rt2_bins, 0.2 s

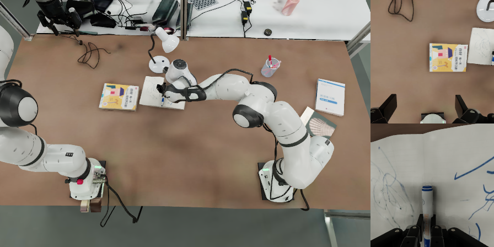R 488 118 26, 4 28 -96, -15 -95 -29, 15. L 514 506 493, -9 -1 -100, -5 -100 1, 89. Camera -180 -2 1216, 37 -1 -93, 1 -100 2

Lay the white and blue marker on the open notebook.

0 128 128 129 128 128 128 246 128 128 128 128 128 128 0
